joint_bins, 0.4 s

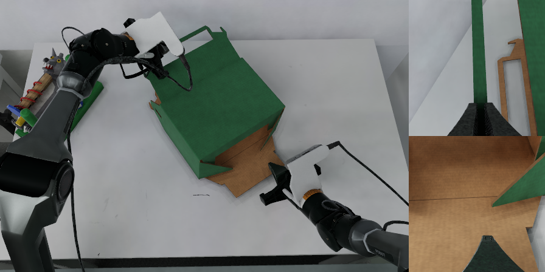R joints 24 89 -15 -6 -35 2, 287 -149 54, 72 42 -55, 49 -87 -1, 0. L joints -13 119 -107 -33 44 67, 538 103 170, 55 -43 -71, -79 -54 -29, 9. Camera 4 -3 850, 42 1 -91, 0 -100 -1

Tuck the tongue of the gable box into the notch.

142 114 146 139 133 123 0 128 128 128 128 128 128 0
